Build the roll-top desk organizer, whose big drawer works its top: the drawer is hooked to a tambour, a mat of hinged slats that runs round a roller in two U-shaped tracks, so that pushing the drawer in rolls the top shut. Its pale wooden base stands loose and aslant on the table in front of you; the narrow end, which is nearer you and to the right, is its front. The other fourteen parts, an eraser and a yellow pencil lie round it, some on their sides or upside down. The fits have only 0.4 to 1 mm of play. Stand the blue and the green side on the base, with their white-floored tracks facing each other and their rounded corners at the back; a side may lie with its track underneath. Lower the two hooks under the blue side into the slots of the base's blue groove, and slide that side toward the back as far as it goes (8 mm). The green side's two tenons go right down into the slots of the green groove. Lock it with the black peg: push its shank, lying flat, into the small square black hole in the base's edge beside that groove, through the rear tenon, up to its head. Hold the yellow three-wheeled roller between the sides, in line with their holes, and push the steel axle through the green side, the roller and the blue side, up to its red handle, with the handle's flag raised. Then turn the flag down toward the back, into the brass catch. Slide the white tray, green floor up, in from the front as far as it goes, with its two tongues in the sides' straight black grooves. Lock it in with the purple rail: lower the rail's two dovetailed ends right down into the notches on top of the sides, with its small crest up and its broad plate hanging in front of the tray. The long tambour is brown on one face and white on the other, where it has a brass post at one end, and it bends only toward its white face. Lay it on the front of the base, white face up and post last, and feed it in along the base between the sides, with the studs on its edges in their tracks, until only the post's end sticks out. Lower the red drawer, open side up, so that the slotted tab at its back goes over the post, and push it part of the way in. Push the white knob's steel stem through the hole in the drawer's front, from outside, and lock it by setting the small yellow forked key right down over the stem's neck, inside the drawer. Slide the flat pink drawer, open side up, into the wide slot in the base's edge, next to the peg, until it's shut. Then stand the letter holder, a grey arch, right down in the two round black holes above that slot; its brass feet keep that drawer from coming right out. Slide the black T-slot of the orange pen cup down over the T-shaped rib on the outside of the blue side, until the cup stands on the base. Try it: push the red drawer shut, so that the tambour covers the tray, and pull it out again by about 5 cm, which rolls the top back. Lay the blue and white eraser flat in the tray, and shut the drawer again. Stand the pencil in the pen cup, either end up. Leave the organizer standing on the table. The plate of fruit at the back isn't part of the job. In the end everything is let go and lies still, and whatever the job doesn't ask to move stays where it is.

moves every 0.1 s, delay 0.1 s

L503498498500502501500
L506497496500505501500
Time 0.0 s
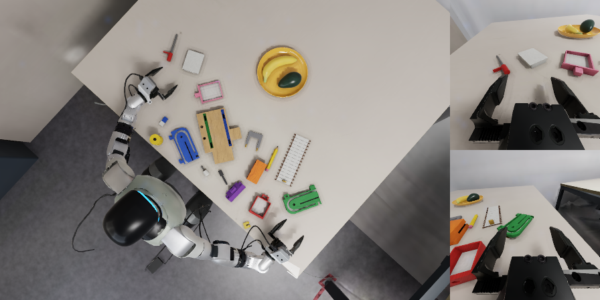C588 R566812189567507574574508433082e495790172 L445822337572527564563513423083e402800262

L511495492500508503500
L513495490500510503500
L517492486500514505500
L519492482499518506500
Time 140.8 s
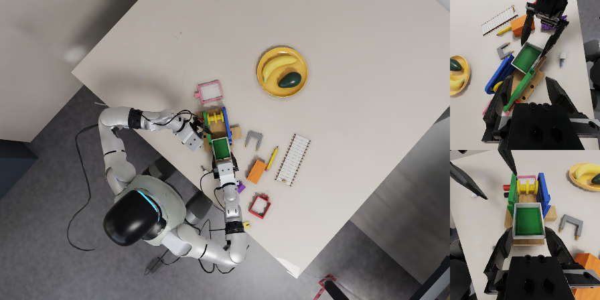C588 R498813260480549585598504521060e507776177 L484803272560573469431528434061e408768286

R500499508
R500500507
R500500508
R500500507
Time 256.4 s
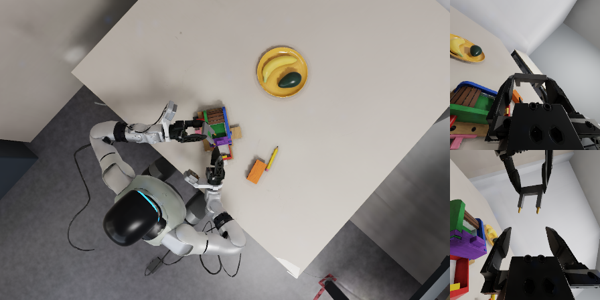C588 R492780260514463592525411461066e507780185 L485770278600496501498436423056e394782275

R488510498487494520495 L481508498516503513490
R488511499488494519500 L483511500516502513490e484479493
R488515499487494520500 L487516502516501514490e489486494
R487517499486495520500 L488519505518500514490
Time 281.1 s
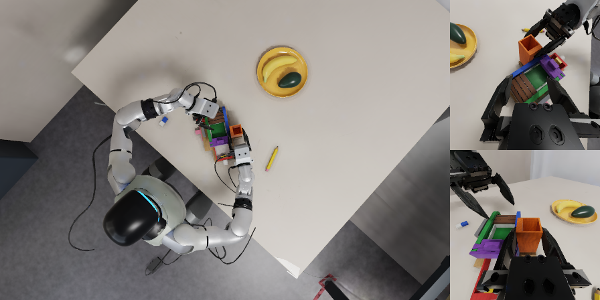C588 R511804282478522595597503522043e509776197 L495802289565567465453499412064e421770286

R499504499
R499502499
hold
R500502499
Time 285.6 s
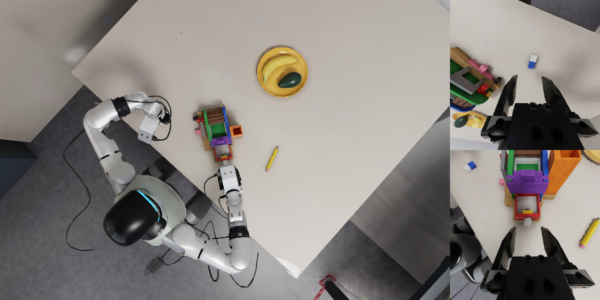C588 R502812248481571568597505522048e510757176 L442814291502600500415502552046e401757284

L494511500504506502500
L495510499502503502500
L496510500
L496511499
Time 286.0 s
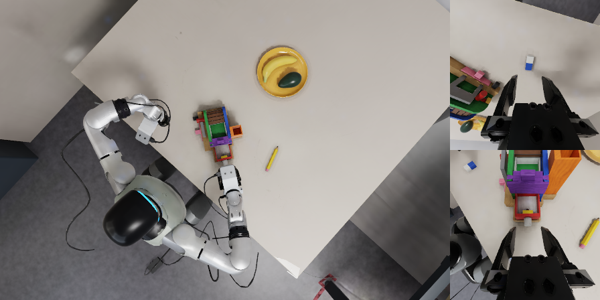C588 R502812248481571568597505522048e510757176 L441817291501600504418499557046e401757284

L496512499
L496509499
L497506499
L497503499
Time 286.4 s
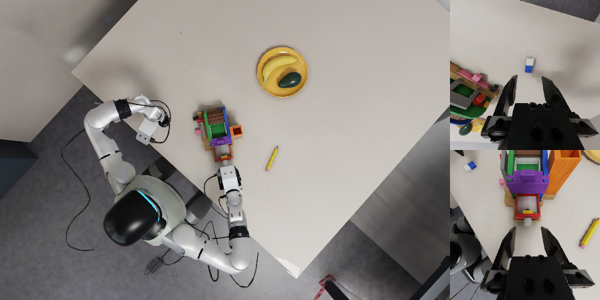C588 R502812248481571568597505522048e510757176 L441819291501600504418498558046e401758284

L497503499
L497503499
L497503499
L497503499
L498502499
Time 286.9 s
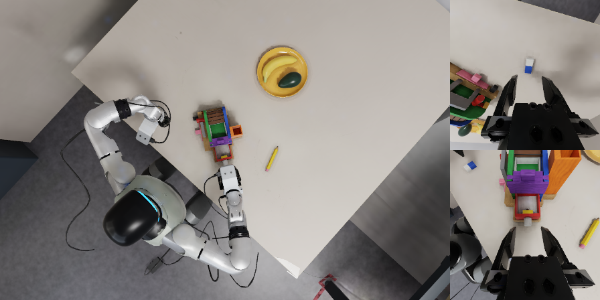C588 R502812248481571568597505522048e510757176 L440820291501600504418498557046e401758284

hold
hold
hold
R499507504501500500493
R499514507502499500493
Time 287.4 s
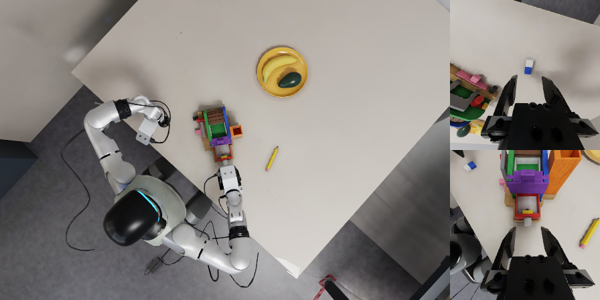C588 R502813248481571568597505522045e510758177 L440820290500600503418498557046e401758284

R499519510502499500492
R501519509501500499495
R502515507
R502510504
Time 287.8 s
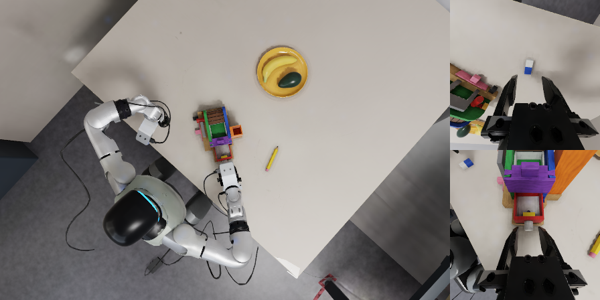C588 R501819252480570569597505523037e511762180 L440820290500600503418498557046e401758284

R501506502
R500505501
R500503500500500500464
R500502499500500500464
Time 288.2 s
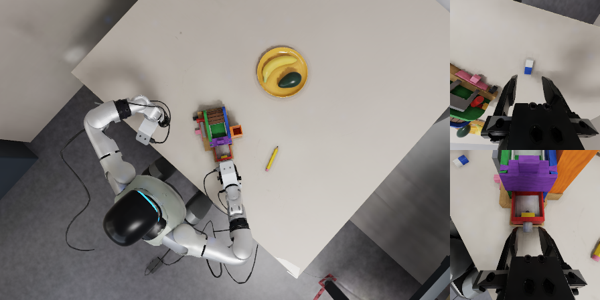C588 R501821253481570569597504523023e511764181 L440820290500600503418498557046e401758284

R500501499500500500478
R500501499499500500484
R500501499499500500484
R500501499499500500484
R498500504499502500490
R496499508499504501490
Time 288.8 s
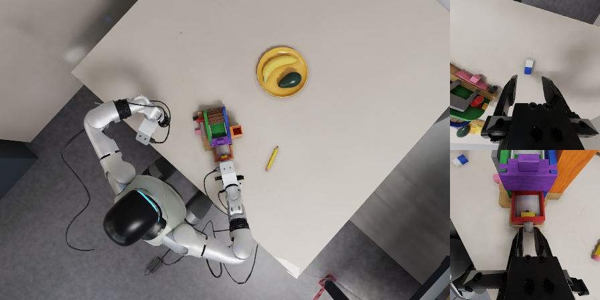C588 R502821253481570569597504522018e511765182 L440820290500600503418498557046e401758284

R495499515499504501490
R494499519
R495499521
R497499518
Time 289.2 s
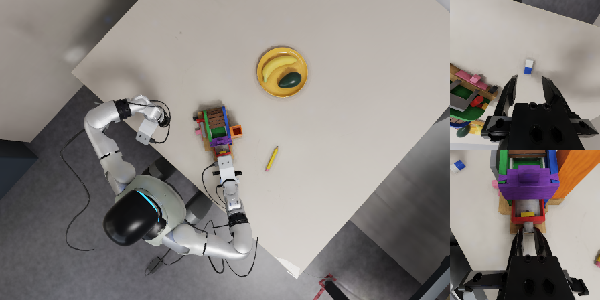C588 R500821258483570569598505520018e512766186 L440820290500600503418498557046e401758284

R498498515
R499498512
R499498511
R499498510
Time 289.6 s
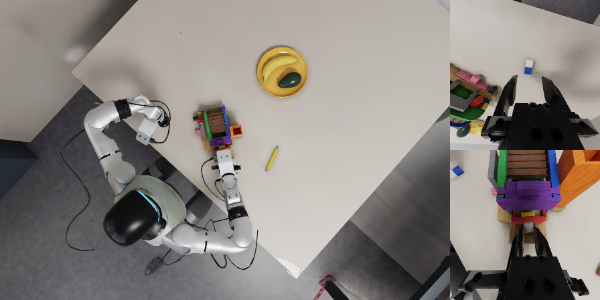C588 R499821263483570569598505519018e512767190 L440820290500600503418498557046e401758284

R499498510
R499498507
R499498507
R499498507
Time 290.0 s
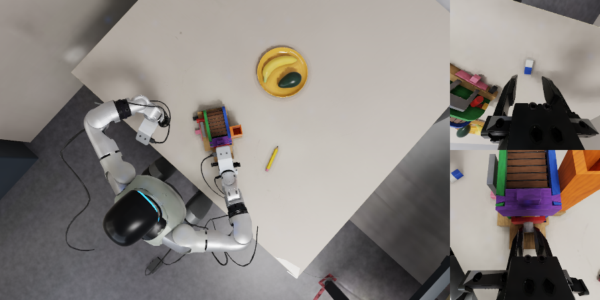C588 R499821265483571569598505519018e512768192 L440820290500600503418498557046e401758284

R499498507
R500498504
R500498503
R500498502
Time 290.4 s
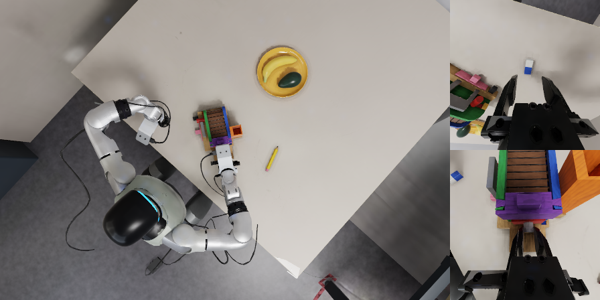C588 R498821266483571569598505519018e512768194 L440820290500600503418498557046e401758284

R500498502
R500498502
R500498502
R500498502
R499498502
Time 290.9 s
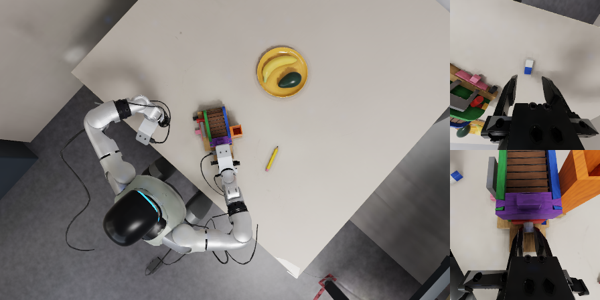C588 R498821266483571568598505519018e512768194 L440820290500600503418498557046e401758284

R500498502
R500498502
R500499503
R500499502
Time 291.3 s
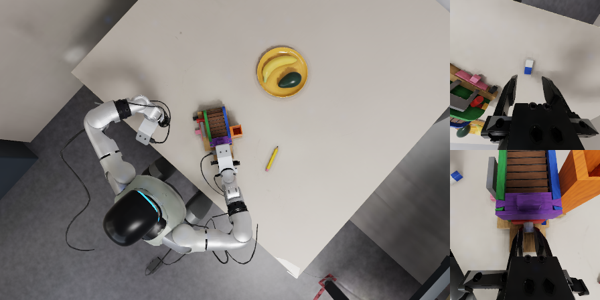C588 R498821266483571568598505519018e512768194 L440820290500600503418498557046e401758284

R500498502
R500498502
R500499502
R500498502
R500498502
R500498502
R500499502
R502499491500501500490
R503500483
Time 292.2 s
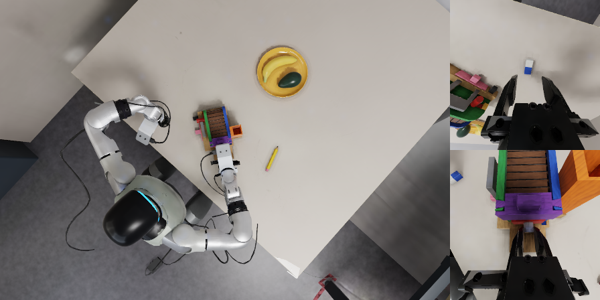C588 R498821266483571568598505519018e512768193 L440820290500600503418498557046e401758284

R504501482
R504502482499502499490
R503502483
R503502483
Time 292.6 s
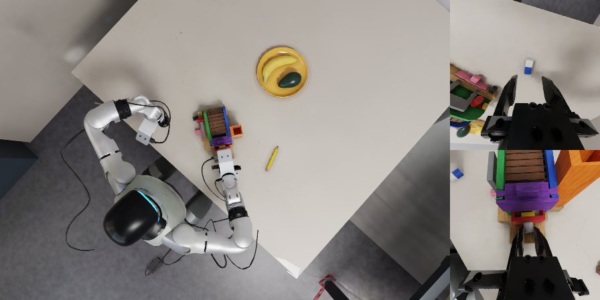C588 R500820261484571569598506517018e512767189 L440820290500600503418498557046e401758284

R502502485
R501503489
R501503490
R501502489500500500490
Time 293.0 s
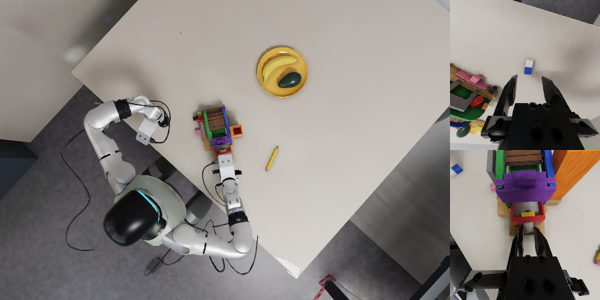C588 R500820258485571569599505516018e512765186 L440820290500600503418498557046e401758284

R501502488
R501502488
R500503490499500500490
R500503492
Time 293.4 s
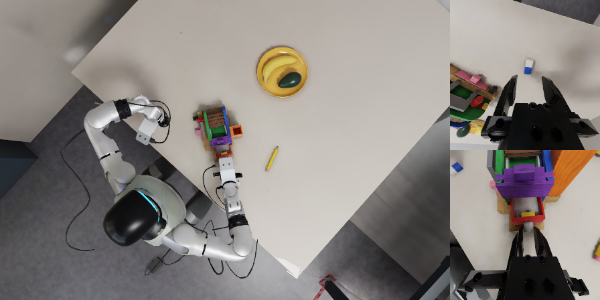C588 R501820255485570570599505516018e512765183 L440820290500600503418498557046e401758284

R499503495
R499503496
R499503496
R499503496
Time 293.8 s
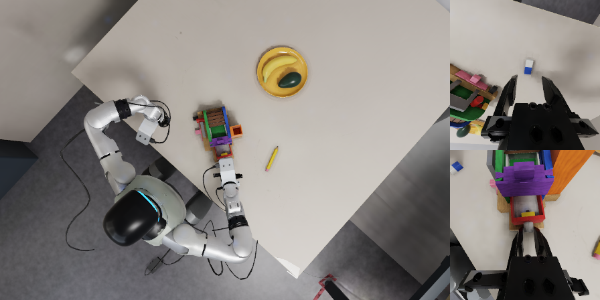C588 R501820255485570569599505516018e511765183 L440820290500600503418498557046e401758284

R499502496
R499501498
hold
hold
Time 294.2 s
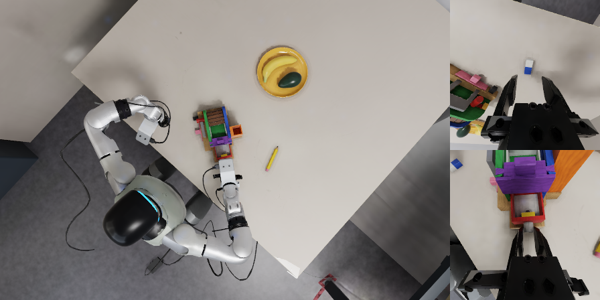C588 R501821254485571569599505516018e511765182 L440820290500600503418498557046e401759284

hold
L500502500497501501490
L500504500495501503490
L500507500491502507485
L501508499488502508490
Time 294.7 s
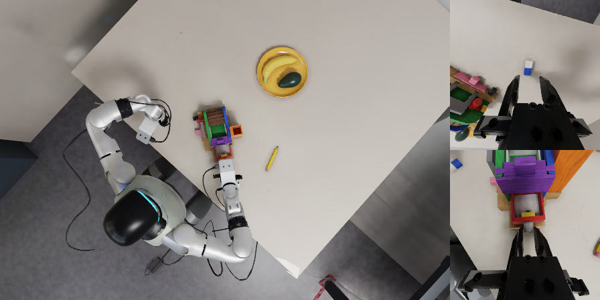C588 R501821254485571569599505516018e511765182 L440822291497600499419498558032e404760285

L500508499486502509495
L498508500486502509500
L498511499490501506500
L498515499494501503500
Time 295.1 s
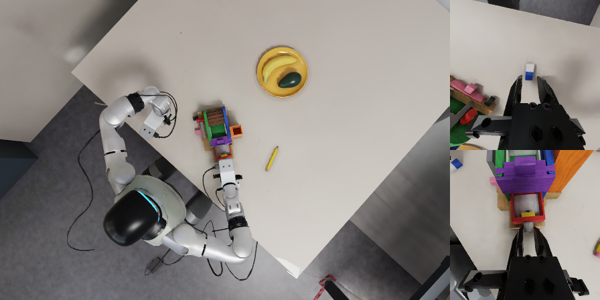C588 R501821254485571569599505516018e511765182 L440826290486598484421498561027e412765287

L498514500
L500512501
L500506501
L501504500
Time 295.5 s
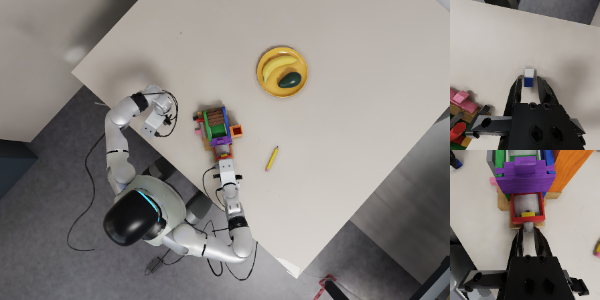C588 R501821254485571569599505516018e511765182 L439830289485597482421499561027e415768287

L502501500501500499473
L502500501501500500473
L502500499500500499485
L502501499500500500486
